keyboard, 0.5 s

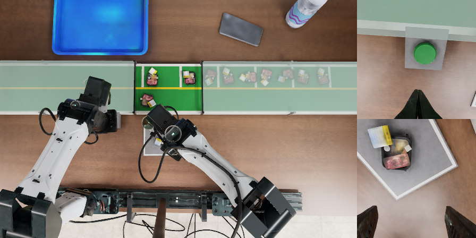R 20 915 42, 1 100 0, 56 0 83, 60. L -210 903 94, 0 100 0, 100 0 5, 0. Camera 998, 2 99 12, 100 -2 0

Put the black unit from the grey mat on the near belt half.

R> a9 f26 s10 k1 e1 l1 L> a9 f9 k2
